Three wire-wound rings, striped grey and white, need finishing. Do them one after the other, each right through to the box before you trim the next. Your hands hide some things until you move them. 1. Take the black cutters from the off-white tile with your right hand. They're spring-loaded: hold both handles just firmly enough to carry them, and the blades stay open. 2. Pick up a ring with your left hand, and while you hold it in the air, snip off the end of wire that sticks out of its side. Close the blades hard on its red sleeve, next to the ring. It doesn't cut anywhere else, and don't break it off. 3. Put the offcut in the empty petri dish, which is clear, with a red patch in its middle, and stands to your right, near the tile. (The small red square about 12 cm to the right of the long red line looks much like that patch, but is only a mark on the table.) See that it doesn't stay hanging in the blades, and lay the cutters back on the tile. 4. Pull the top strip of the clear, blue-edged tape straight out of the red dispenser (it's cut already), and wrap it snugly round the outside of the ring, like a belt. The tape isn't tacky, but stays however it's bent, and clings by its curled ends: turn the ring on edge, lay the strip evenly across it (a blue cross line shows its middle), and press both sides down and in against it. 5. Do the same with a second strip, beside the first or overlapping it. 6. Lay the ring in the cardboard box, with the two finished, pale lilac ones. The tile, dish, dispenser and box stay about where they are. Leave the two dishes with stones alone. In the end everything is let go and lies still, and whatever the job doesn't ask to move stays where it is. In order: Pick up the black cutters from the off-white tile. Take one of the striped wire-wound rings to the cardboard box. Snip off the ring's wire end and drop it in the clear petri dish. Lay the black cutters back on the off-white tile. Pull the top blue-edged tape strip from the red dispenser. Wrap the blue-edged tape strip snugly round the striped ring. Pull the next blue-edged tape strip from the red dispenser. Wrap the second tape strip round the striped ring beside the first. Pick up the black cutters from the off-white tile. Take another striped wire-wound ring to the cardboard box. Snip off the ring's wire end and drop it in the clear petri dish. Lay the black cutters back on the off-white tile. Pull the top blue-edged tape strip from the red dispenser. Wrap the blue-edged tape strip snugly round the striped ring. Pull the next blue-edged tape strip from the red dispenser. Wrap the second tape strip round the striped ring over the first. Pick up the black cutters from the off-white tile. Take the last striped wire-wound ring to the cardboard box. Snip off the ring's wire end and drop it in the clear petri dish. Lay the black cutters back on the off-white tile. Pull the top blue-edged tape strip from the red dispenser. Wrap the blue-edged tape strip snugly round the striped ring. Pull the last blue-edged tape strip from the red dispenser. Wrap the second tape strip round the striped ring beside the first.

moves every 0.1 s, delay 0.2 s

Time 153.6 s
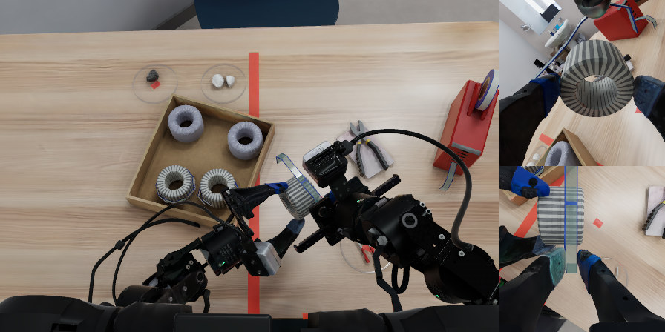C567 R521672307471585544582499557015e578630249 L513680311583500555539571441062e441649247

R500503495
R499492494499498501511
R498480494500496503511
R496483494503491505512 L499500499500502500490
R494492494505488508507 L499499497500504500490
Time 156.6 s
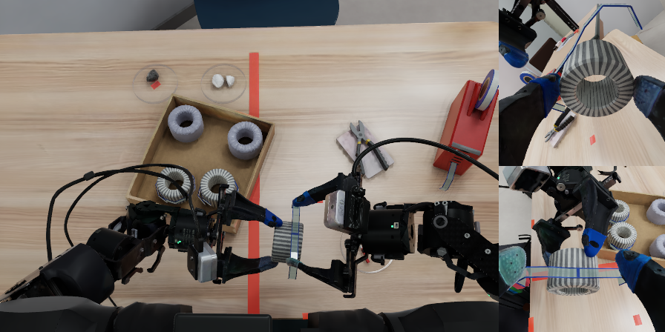C567 R507664294410542513515500599077e584621247 L507678293599500485490570430062e433644264

hold
hold
hold
hold
hold
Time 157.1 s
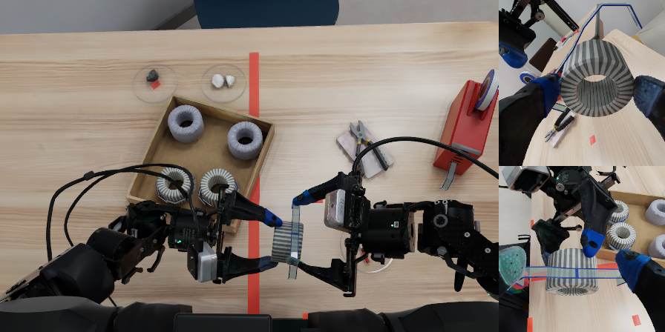C567 R507664294410542514515500599077e584621247 L507678293599500485490570430062e433644264

hold
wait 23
R501503501495500501500
R502507502490500501500
R503509504488500501500
R503510504488499501500
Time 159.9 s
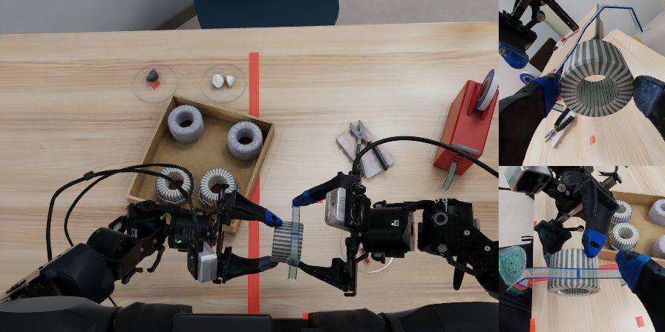C567 R507665294409541510514507599077e584621249 L507678293599500485490570430062e433644264

R503513502493499500500
R503515500
R501515497
R500515495e499500507
R501518494e499499508
